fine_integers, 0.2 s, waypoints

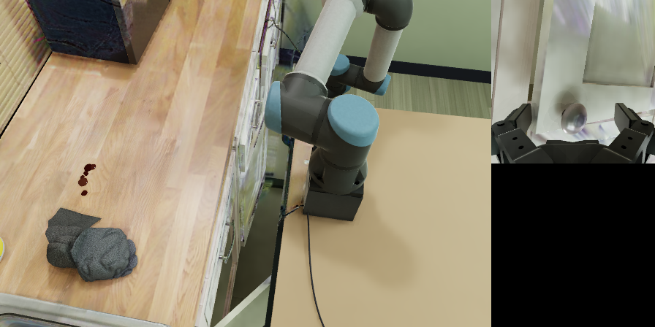R 202 -395 -255, 83 54 -14, -56 81 -16, 85. Camera 136 656 959, 9 -55 -83, -99 -16 0
20223,-39543,-25486,-6228,16032,3130,8467

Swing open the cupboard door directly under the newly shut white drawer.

16957,-38700,-25231,-6256,15898,3906,8468
